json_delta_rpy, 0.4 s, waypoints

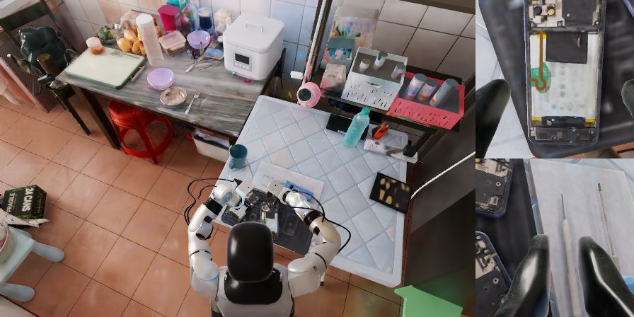R 400 -107 63, 63 43 -64, 75 -55 37, 19. L 340 30 72, 27 -23 -94, -65 -76 0, 82. Camera -160 27 1158, 55 1 -83, -1 -100 -2

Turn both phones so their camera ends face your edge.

{"right": {"position": {"x": -55.2, "y": 11.1, "z": 7.8}, "rotation": {"roll": 9.8, "pitch": 6.7, "yaw": -27.2}, "grip": 0.24}, "left": {"position": {"x": 0.5, "y": 2.1, "z": -9.5}, "rotation": {"roll": 0.0, "pitch": -0.1, "yaw": 0.4}, "grip": 1.00}}
